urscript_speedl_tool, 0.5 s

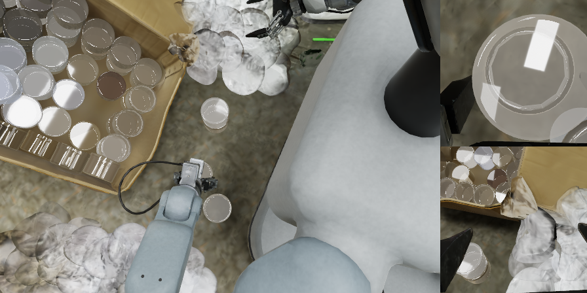R 69 711 518, -86 52 4, 5 2 100, 101. L -72 1008 146, 7 92 38, 98 0 -18, 92. Camera 1085, 0 97 23, 100 0 0

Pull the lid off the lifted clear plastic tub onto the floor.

speedl(in_tool([0.016, -0.147, -0.030, 0.67, 0.52, -0.34]), a=5) # right
rq_move(0) # right
speedl(in_tool([0.148, 0.078, -0.177, -0.11, 1.08, 0.13]), a=5) # left
rq_move(57) # left
